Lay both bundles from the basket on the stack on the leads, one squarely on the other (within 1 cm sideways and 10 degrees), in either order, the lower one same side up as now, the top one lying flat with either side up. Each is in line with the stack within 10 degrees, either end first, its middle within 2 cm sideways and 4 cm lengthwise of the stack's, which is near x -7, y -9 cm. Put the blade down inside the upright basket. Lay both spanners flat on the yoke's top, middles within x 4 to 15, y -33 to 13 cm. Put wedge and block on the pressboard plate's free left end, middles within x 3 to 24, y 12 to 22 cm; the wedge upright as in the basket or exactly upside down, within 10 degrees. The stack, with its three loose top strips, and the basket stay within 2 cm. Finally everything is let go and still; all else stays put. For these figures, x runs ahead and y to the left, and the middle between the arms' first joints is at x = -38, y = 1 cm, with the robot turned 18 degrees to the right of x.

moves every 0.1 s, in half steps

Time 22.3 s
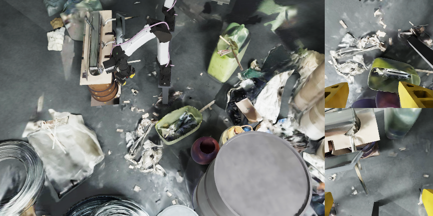C563 R440764618450587503508501600094 L446823462503600501565497576054

L510542445498492516500
L510546445500492516500
L510548445500492516500
L512552447502492514500
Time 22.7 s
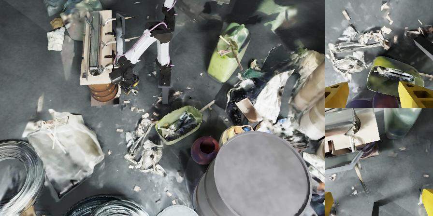C563 R440764618450587503508501600094 L451832452500600500558500582054

L514554451502492514500
L513552453502492516500
L517552454502492516500
L518552452502492516500
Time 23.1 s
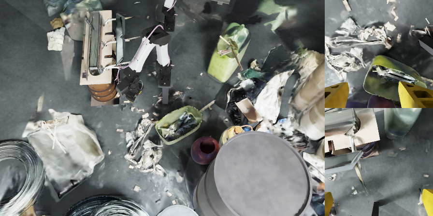C563 R440764618450587503508501600094 L458841443498600500550501586054

L518552452502494516500
L521552456500494516500
L523552456500494518500
L525552459500492516500
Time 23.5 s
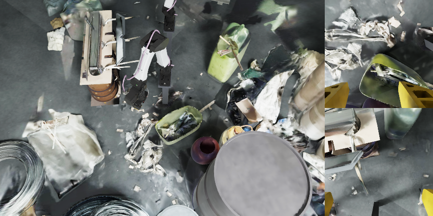C563 R440764618450587503508501600094 L465851436496600501543501590054

L527552457500492516500
L527552459500492516500
L529550461500492518500
L532550463500494518500
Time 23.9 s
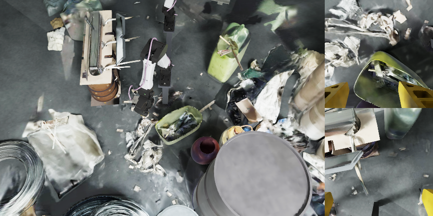C563 R440764618450587503508501600094 L474861430493600502535501594054

L534552466498494516500
L534550468498494516500
L536552470498494516500
L538550470500492516500
